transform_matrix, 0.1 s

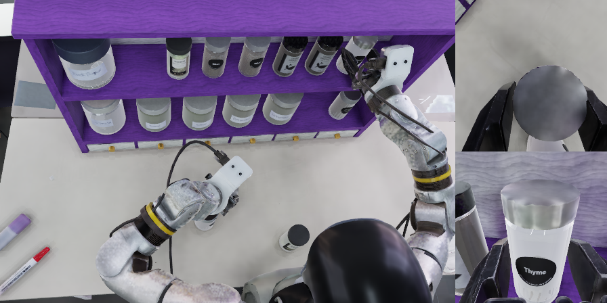R 447 -176 289, 97 17 -15, 17 -99 0, 42. L 255 62 67, 35 -45 -82, -79 -61 0, 42. Camera 13 201 859, 38 -17 -91, -12 -98 13
right matrix: 0.149 0.170 0.974 0.447 0.028 -0.985 0.168 -0.176 0.988 0.002 -0.152 0.289; gripper: 0.042
left matrix: 0.503 -0.792 0.345 0.255 -0.651 -0.610 -0.452 0.062 0.568 0.003 -0.823 0.067; gripper: 0.042

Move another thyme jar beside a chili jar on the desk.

right matrix: 0.150 0.170 0.974 0.447 0.028 -0.985 0.167 -0.176 0.988 0.002 -0.153 0.289; gripper: 0.000
left matrix: 0.503 -0.792 0.346 0.256 -0.650 -0.611 -0.452 0.062 0.569 0.003 -0.822 0.067; gripper: 0.064
